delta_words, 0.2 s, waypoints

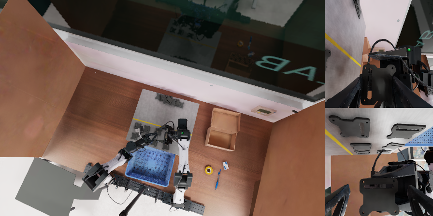R -38 1255 171, -86 50 8, -13 -5 -99, 78. L -57 1255 171, 86 5 50, 5 -100 2, 39. Camera 1475, -1 96 27, 100 1 0

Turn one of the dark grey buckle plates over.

R right 1 up 5 near 1 tipaway 1 close 4 L right 0 close 39
